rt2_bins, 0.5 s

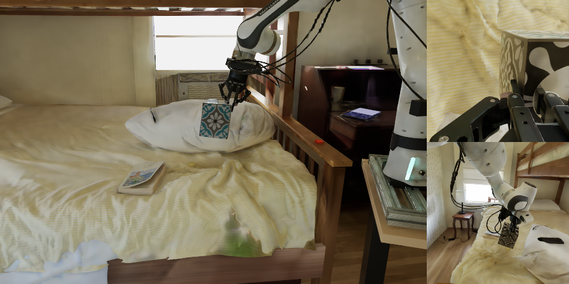R 625 -111 295, 19 24 -95, 95 21 24, 17. Camera 313 1199 590, 26 -91 -31, -96 -28 1

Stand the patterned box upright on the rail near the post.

0 53 71 153 115 129 138 206
